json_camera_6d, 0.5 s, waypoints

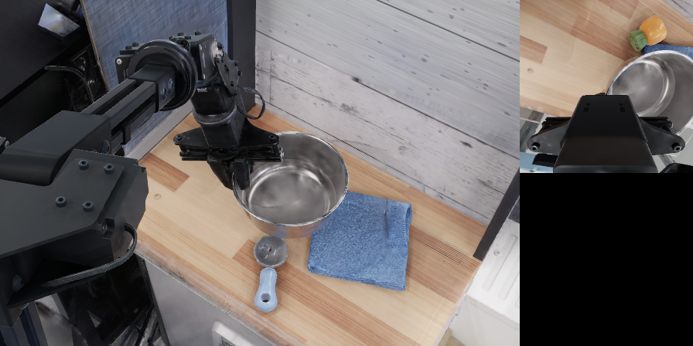R -22 1 660, 19 61 77, 97 2 -25, 4. Camera 625, 0 -60 -80
{"arm": {"position": [-0.022, 0.001, 0.660], "rotation": [0.169, -0.792, 0.586, 0.968, 0.020, -0.252], "gripper": 0.004}}

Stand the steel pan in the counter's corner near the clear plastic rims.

{"arm": {"position": [-0.123, -0.006, 0.667], "rotation": [0.028, -0.798, 0.602, 0.982, -0.091, -0.166], "gripper": 0.000}}
